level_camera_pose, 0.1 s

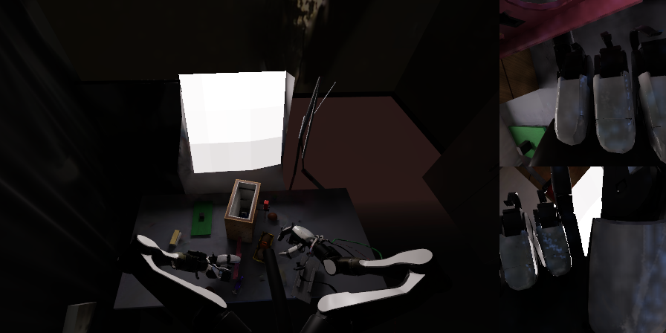R 145 962 414, -89 45 -5, 0 -13 -99, 54, tips 16 109 75, 17 31 81, 19 75 9, 38 72 0, 53 70 -9. L -47 1072 383, 90 2 44, -8 99 12, 62, tips 26 -118 71, 27 -30 75, 21 -77 4, 37 -74 -6, 52 -73 -17. Camera 1165, 1 74 67, 100 -1 0
R536740354411545495500487401054t500500500i500500500m500500500r500500500l500500500 L488768346590502544492599512062t500500500i500500500m500500500r500500500l500500500

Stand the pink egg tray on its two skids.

R522751347405530503489476403052 L497763342588484545521598494019
